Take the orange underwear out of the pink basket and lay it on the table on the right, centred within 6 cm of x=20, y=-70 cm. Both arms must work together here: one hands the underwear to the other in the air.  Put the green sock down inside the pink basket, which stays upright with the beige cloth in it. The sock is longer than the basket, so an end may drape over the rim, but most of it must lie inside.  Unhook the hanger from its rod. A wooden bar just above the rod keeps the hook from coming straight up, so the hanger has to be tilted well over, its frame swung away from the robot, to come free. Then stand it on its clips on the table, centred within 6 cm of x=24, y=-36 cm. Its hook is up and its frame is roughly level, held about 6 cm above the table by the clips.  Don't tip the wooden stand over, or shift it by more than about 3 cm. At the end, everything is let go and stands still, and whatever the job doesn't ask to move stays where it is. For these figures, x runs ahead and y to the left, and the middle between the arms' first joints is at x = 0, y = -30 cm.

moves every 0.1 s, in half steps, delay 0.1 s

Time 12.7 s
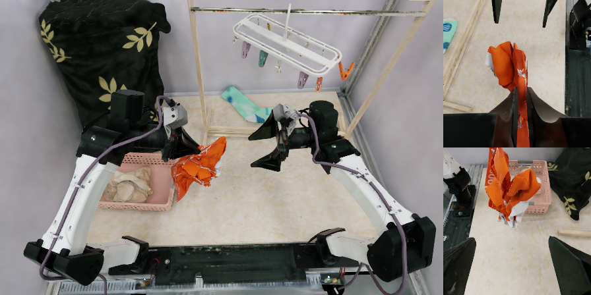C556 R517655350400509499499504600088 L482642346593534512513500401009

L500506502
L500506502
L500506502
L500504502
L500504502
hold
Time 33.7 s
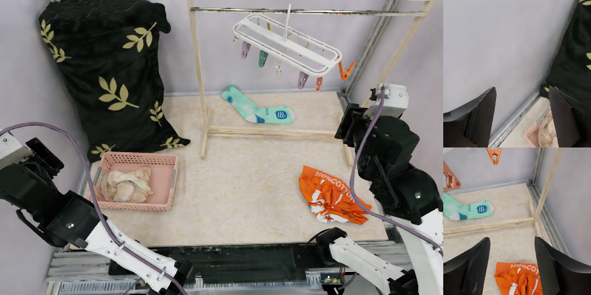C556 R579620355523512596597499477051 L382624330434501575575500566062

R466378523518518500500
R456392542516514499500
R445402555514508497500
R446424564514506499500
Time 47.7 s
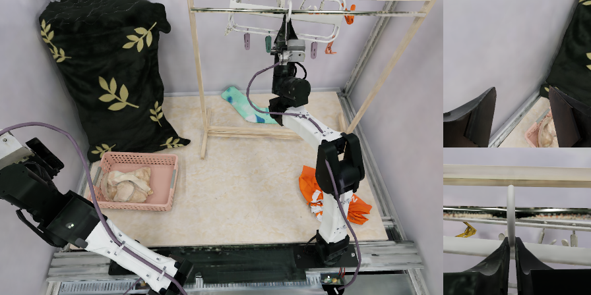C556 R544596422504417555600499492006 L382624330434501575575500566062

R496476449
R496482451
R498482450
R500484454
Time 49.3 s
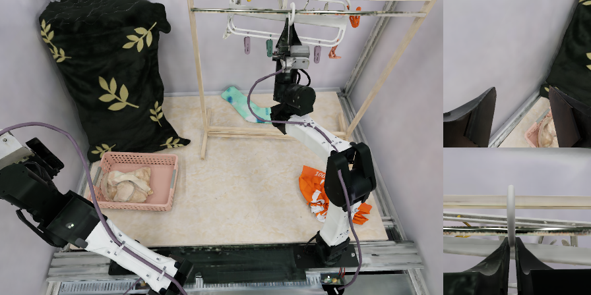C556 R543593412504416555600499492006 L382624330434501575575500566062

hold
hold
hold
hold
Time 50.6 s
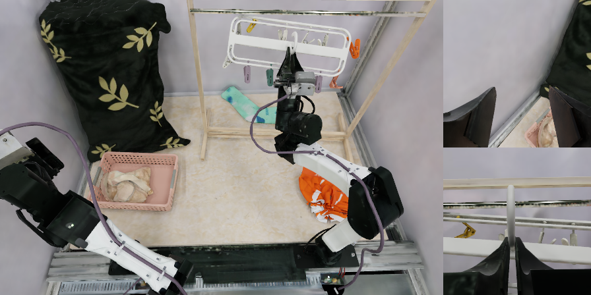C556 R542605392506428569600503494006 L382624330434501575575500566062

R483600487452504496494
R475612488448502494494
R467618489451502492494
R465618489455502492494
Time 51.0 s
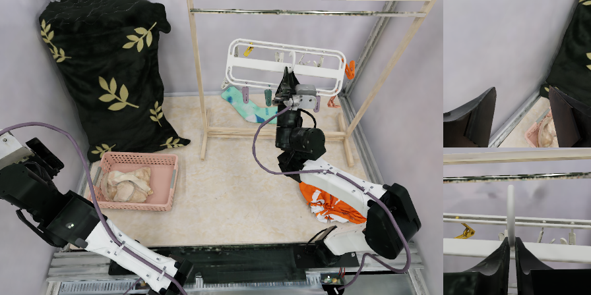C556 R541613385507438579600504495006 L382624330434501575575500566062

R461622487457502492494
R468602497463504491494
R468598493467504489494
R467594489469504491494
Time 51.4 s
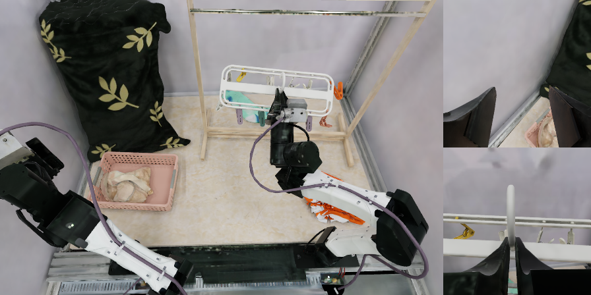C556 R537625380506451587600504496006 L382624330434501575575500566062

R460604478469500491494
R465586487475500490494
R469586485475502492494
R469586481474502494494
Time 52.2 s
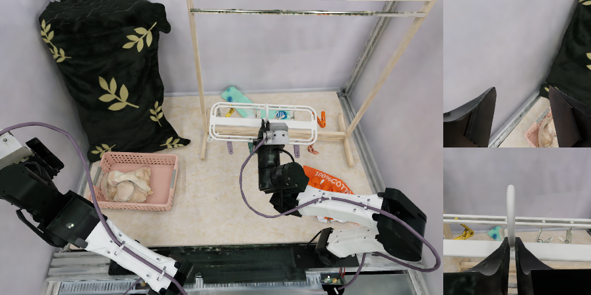C556 R528645370502470595600501498006 L382624330434501575575500566062

R454604472472498496494
R460592480476498494494
R463596483477500492494
R464604481475500492494
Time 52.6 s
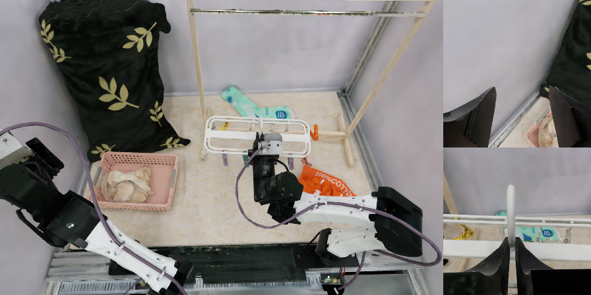C556 R524653364502479598600504499006 L382624330434501575575500566062

R454618474473498490494
R460604480477498488494
R465608483479500486494
R471612483479502488494
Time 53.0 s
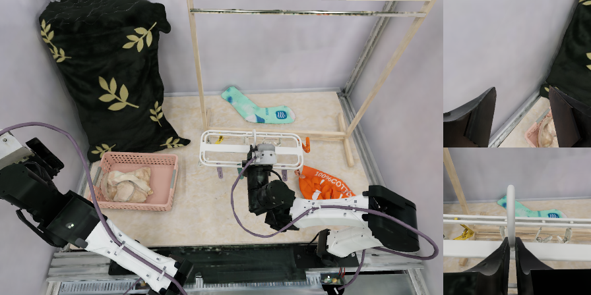C556 R520662360500486599600504501006 L382624330434501575575500566062

R468624479479500488494
R473608484481500486494
R483612488485502487494
R489614491489504489494
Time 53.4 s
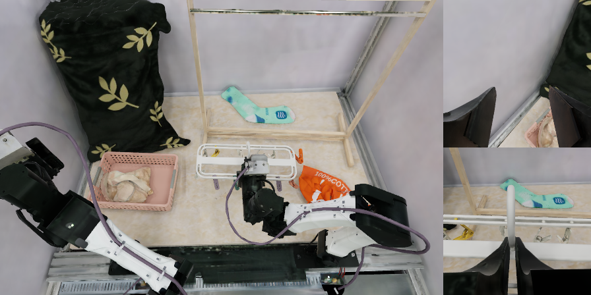C556 R516673357498493600600504502006 L382624330434501575575500566062

R491626491489504489494
R493606491493502491494
R497584494494502497494
R500568498
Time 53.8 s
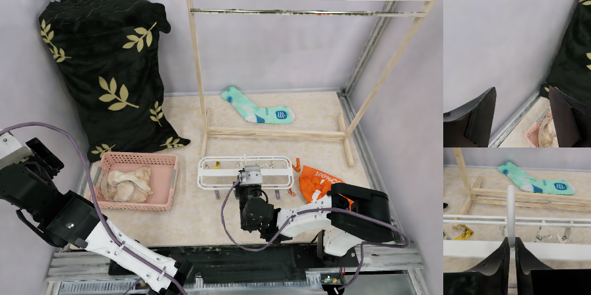C556 R515687355498497600600498502006 L382624330434501575575500566062

R498566498
R500568498
R502560498
R502552498
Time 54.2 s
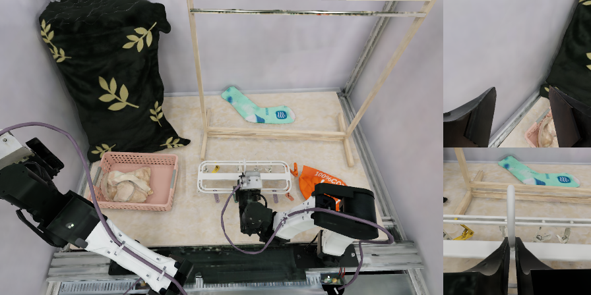C556 R515694354497497600600500503006 L382624330434501575575500566062

R504546498
R502548498498504496494
R504550498499504494494
R504550498497504492494
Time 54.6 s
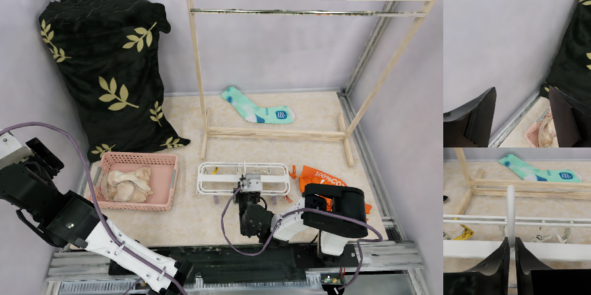C556 R514697354498496600600503502006 L382624330434501575575500566062

R506542499497504492494
R508534499497504490494
R506532501497502490494
R506534501497502488494
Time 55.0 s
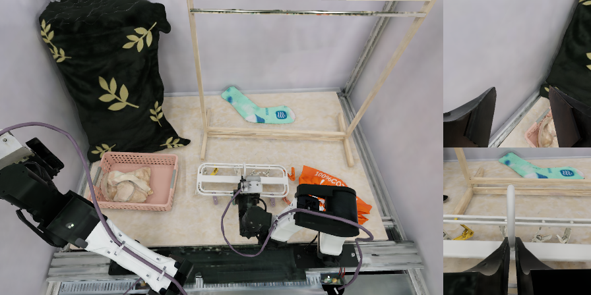C556 R514698354498496600600505502006 L382624330434501575575500566062

R506536501495502486494
R506536501495502486494
R506532501497502486494
R506524501497502490494
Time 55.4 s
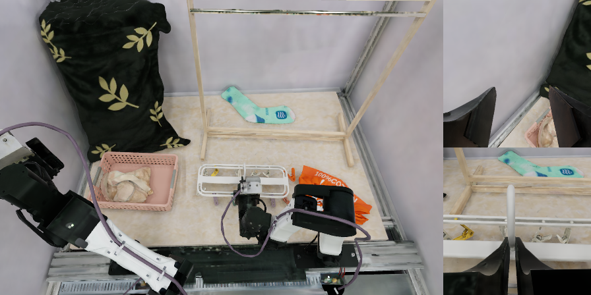C556 R515701354498497600600501502006 L382624330434501575575500566062

R504514500499502494494
R504510500
R504510500
R502510500
R502510500
R502510500
R502510500
R502508500
R502508500
R502508500
R502508500
R502508500498500496540
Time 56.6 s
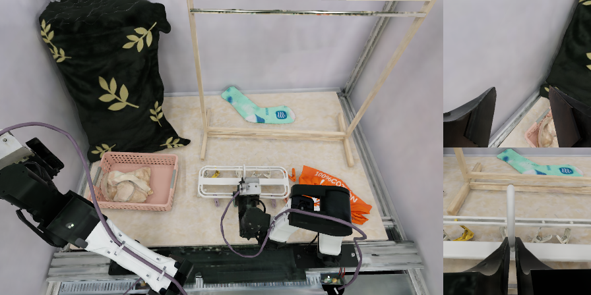C556 R515701354498497600600501502006 L382624330434501575575500566062

R502508500498500496540
R502504500498500498536
R500490500502500504505
R498484500501500508500
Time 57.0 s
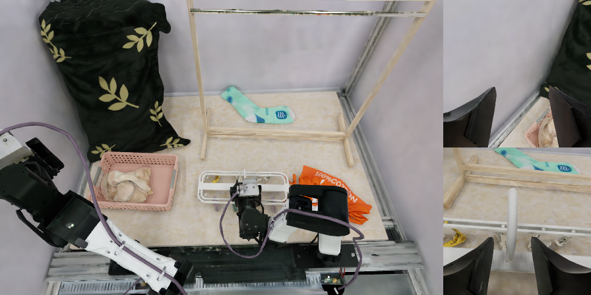C556 R515705354498499600600495502046 L382624330434501575575500566062

R498482500503500508500
R498484500503500508500
R498484502501500508500
R499466506
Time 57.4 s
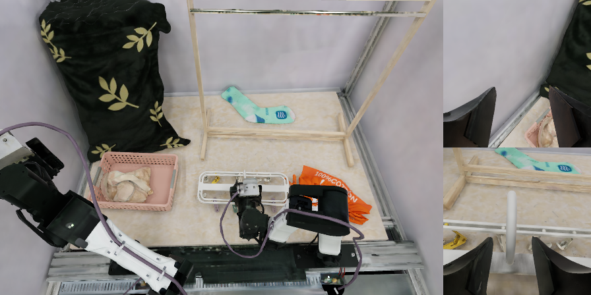C556 R515704354498498600600497502047 L382624330434501575575500566062

R499448510498498502500
R497426512494496499500
R494420518492494495500
R486410523485488489500
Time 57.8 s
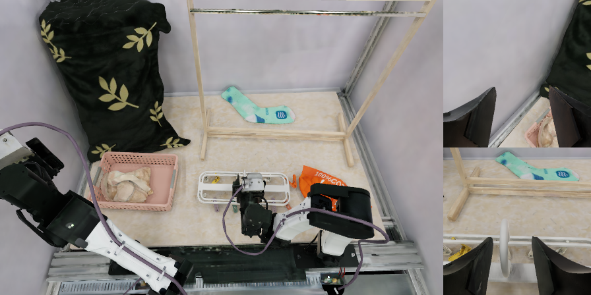C556 R516691355499498600600505501047 L382624330434501575575500566062

R482412525480482480500
R484422547468474473500
R488438565461470469500
R495490582457468466500
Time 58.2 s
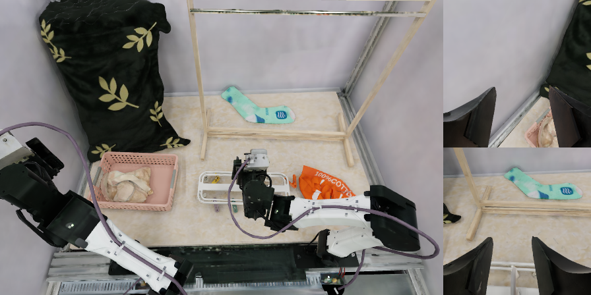C556 R515669363494504600600506506047 L382624330434501575575500566062

R493536582457466466500
R491564576458464470500
R482558549466470479500
R477540552471472485500
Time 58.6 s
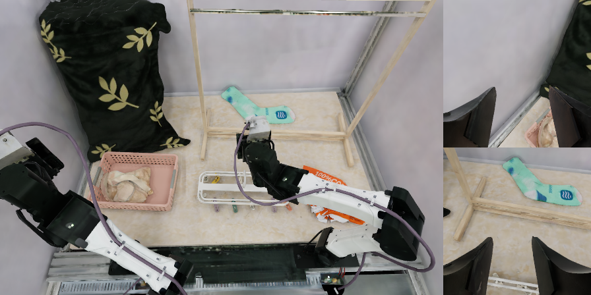C556 R519673376487523596599496515047 L382624330434501575575500566062

R477524560475472492500
R483518581474474494500
R489516563480480494500
R485520559481476492500
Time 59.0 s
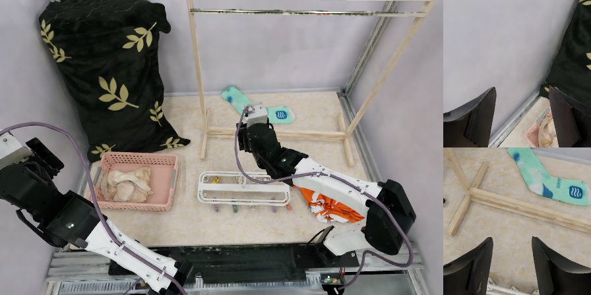C556 R519675385481533593598496522047 L382624330434501575575500566062

R485520561481474492500
R487518581479474492500
R494514568482480494500
R491522561482478494500
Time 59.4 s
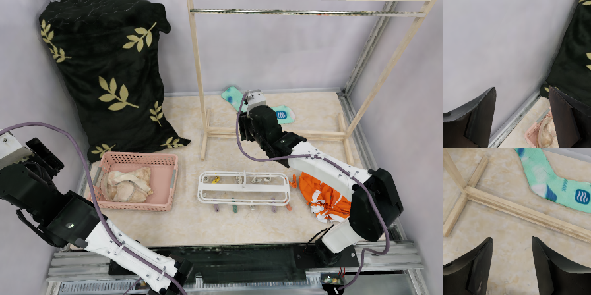C556 R520678397475543587596496529047 L382624330434501575575500566062

R489528561482476494500
R489528579480476494500
R494524566484482495500
R495532560484482495500
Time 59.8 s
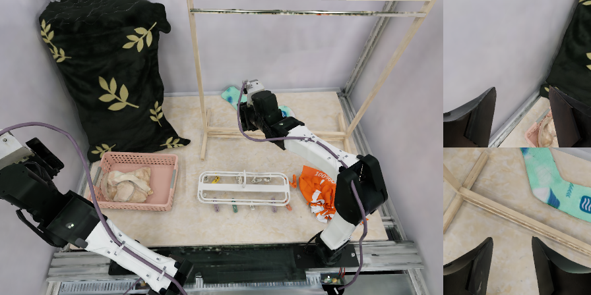C556 R520681406471550582593497535047 L382624330434501575575500566062

R493536558484480495500
R493538576484480495500
R499534562488484497500
R501546556488486495500
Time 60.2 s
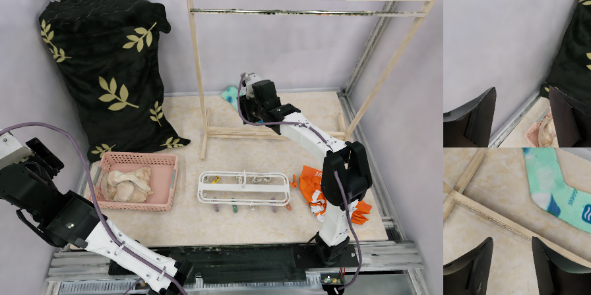C556 R521687417468557575591498541047 L382624330434501575575500566062

R498550552488484497500
R494548570490482497500
R499540558492486499500
R504552552490488497500
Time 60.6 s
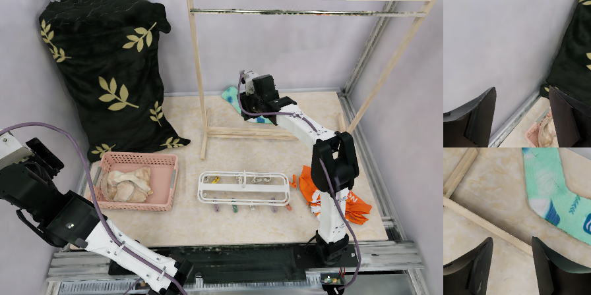C556 R522694426465562571589499545047 L382624330434501575575500566062

R500554550490488497500
R495552562492486499500
R498548552494488499500
R503550540492490499500
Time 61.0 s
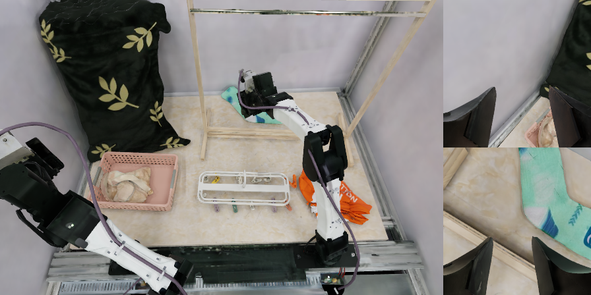C556 R522702433464565567588500548047 L382624330434501575575500566062

R503542532492490499500
R497530536496490500500
R497528534496490500500
R500530526496492500500
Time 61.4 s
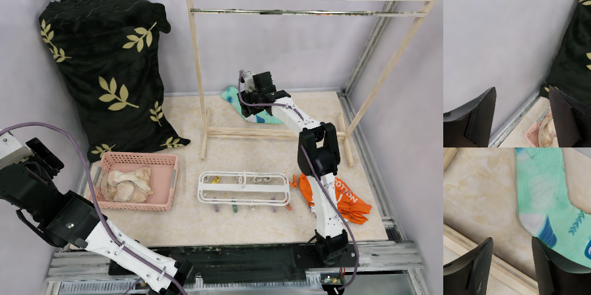C556 R523707438463567564587500550047 L382624330434501575575500566062

R500528522496492500500
R500526518496492500500
R500524520496494502500
R500522520498494502500
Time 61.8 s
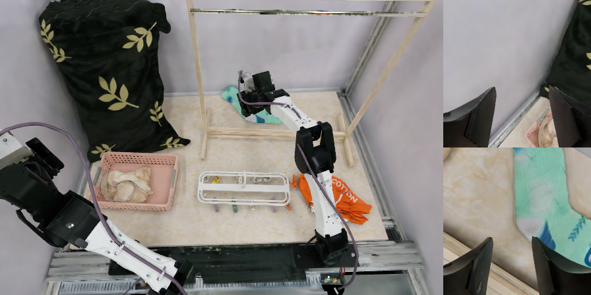C556 R523709440462568563586500551047 L382624330434501575575500566062

R502522520496494502500
R501520514498494502500
R499516512498494502500
R499514506
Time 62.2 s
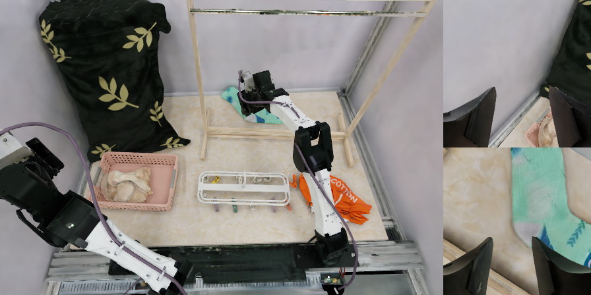C556 R523711442462569562586501551047 L382624330434501575575500566062

R499512506
R499512506
R499512506
R499510506
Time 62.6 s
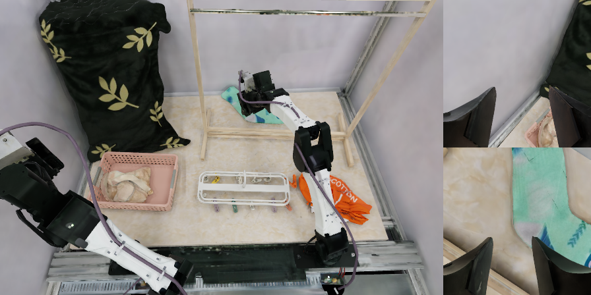C556 R523711442461569561585501552047 L382624330434501575575500566062

R500506504
hold
R498496502
R498496502
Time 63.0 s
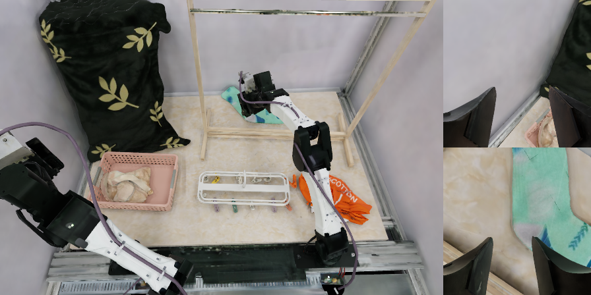C556 R523713442460569560584502553047 L382624330434501575575500566062

hold
hold
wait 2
R492522517
R485542535502502500500
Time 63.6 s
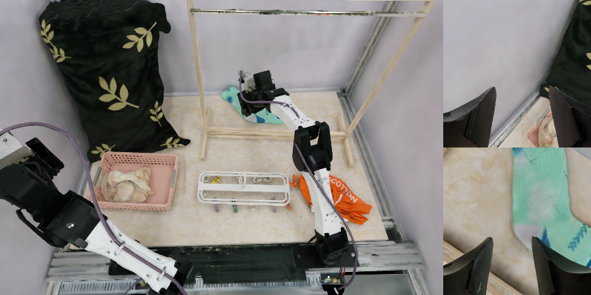C556 R523712443460569561584502554047 L382624330434501575575500566062

R480560548
R478574544500504500500
R483562531
R489542515
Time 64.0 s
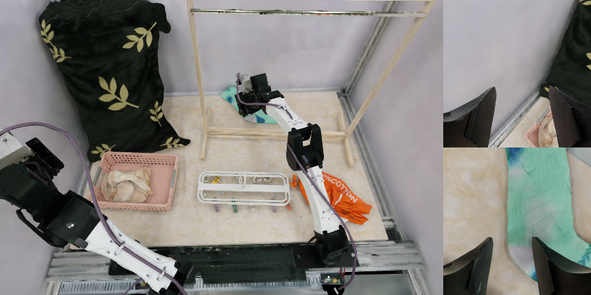C556 R520724450460568561584502554047 L382624330434501575575500566062

R493522507
R493508509506504503500
R495516510506504501500
R496528506504504500500
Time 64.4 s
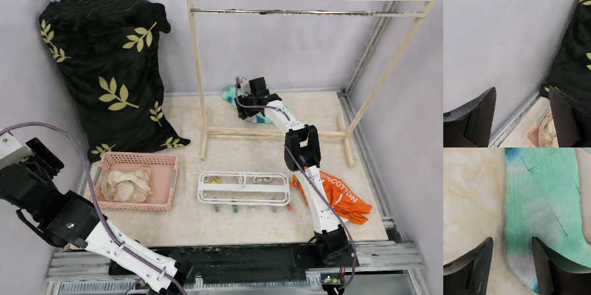C556 R520726450460569561584502554047 L382624330434501575575500566062

R496528502
R496524500
R498524496498504500460
R499524494496504500460
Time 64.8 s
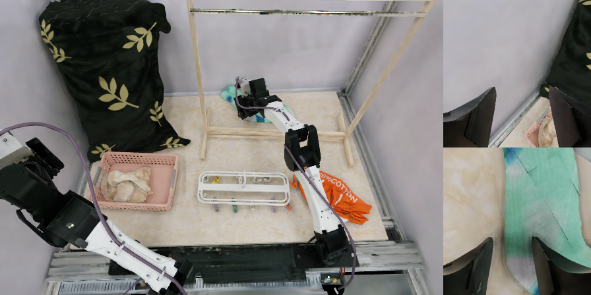C556 R520727452459566563584501554041 L382624330434501575575500566062

R499526492496504500464
R501522492496504498491
R501520492494504497492
R503520486492504497492
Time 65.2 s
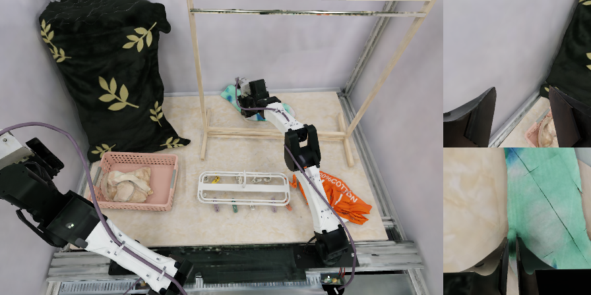C556 R519727453459565564585501553009 L382624330434501575575500566062

R503518486490502497492
R506478480496502502492
R506438474502502504492
R509400471505500506492
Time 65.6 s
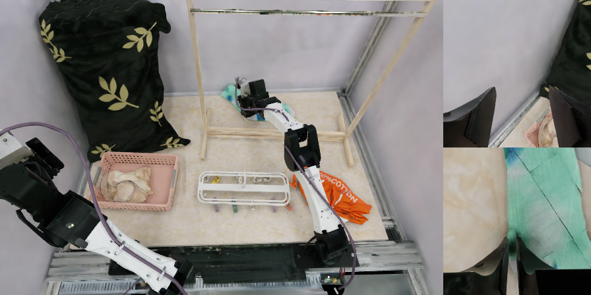C556 R520727452460565565585501552009 L382624330434501575575500566062

R508362475513500509492
R507322487523498514492
R502326502529498515492
R496338518531496515492
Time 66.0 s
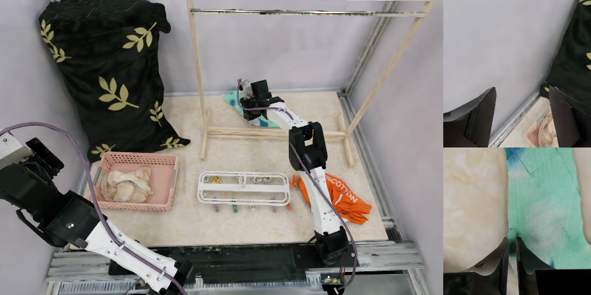C556 R522723445461569562586503551009 L382624330434501575575500566062

R495326514535494517492
R502316500535492517492
R504330500533492517492
R501336512533494517492
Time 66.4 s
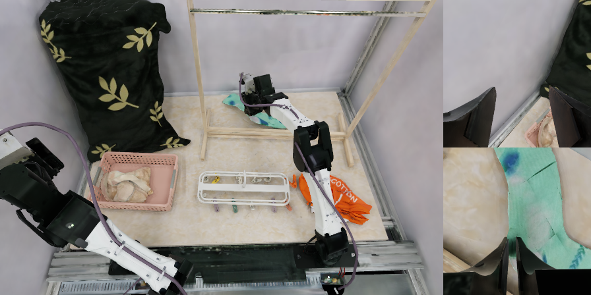C556 R522713443459565564586504551009 L382624330434501575575500566062

R507314509536492519492
R507348509533494515492
R514320495535492517492
R510334499533492517492
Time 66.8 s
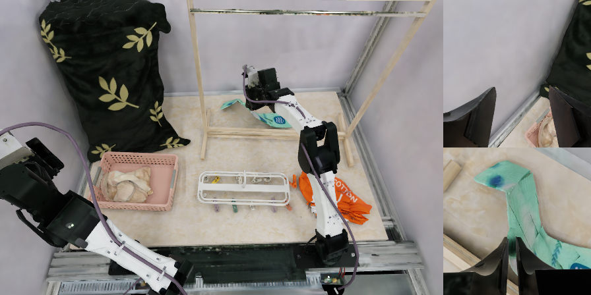C556 R523701441456560567585504552009 L382624330434501575575500566062

R506350504531492515492
R510330495535492517492
R508356497531492515492
R515322485535490517492
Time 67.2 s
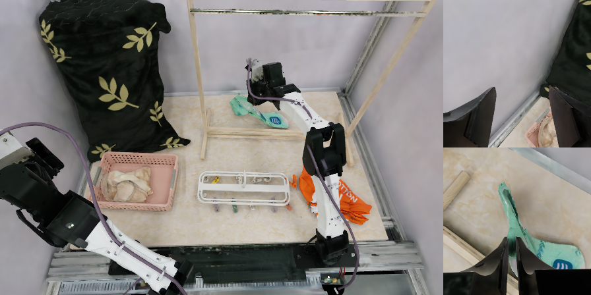C556 R524693440453556569584504554009 L382624330434501575575500566062

R515332491533492515492
R510352495531492513492
R513332485533492515492
R509354489529492513492
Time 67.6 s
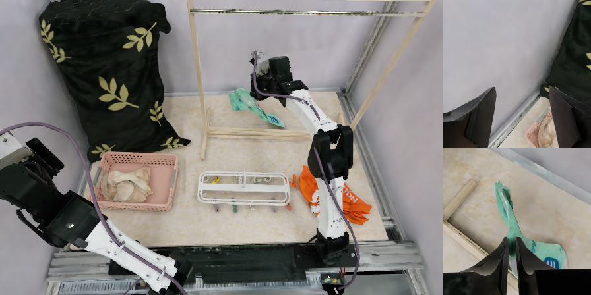C556 R526682438451551570583505555009 L382624330434501575575500566062

R516316479535490515492
R515324485535492515492
R511334491535492515492
R506354495535494513492
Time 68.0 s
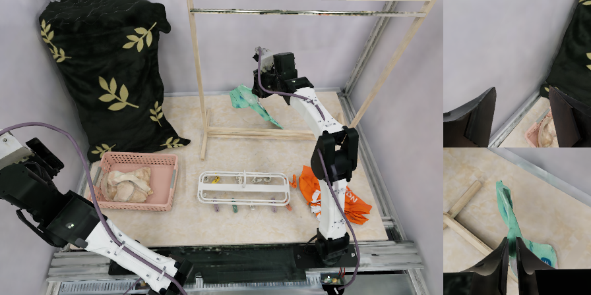C556 R527676436449549570583506556009 L382624330434501575575500566062

R509330485537492515492
R509340487535492513492
R509344487535492513492
R509354491533494511492
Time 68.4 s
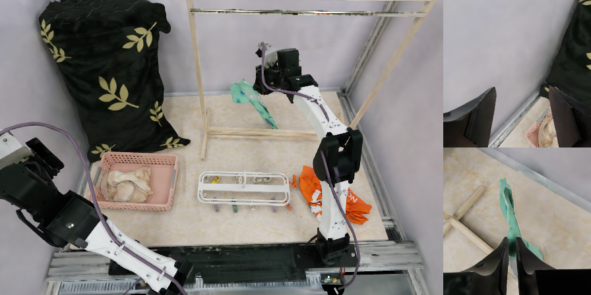C556 R528670435447546571582507557009 L382624330434501575575500566062

R505370492531494511492
R504378494529494509492
R504382496529494509492
R504388496529496509492
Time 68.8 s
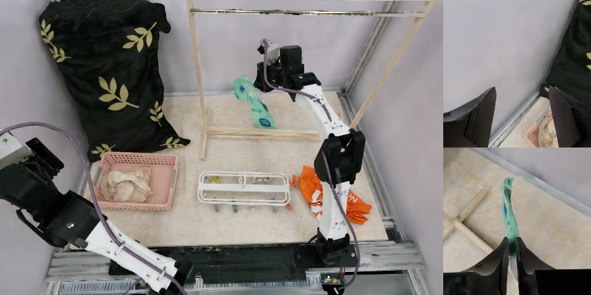C556 R528665435445543572581506558009 L382624330434501575575500566062

R504414496524496506492
R500452500516498503492
R497490510506498501492
R497522514
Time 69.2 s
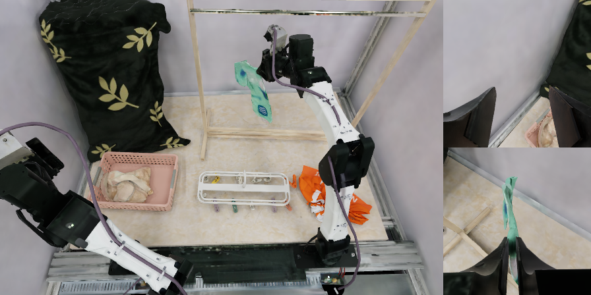C556 R529649433443531576580502560009 L382624330434501575575500566062

R499532512
R499534512494502497492
R499532512494502497492
R499530510
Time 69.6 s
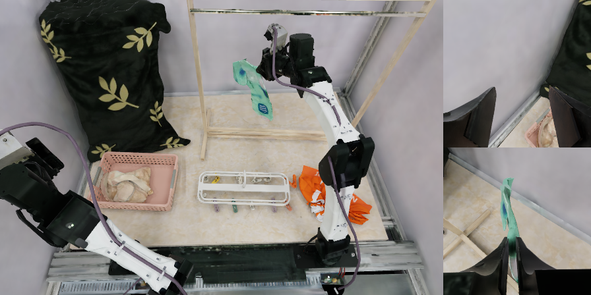C556 R529650434442531576580502560009 L382624330434501575575500566062

R499524508
R502512504
R502504500
hold
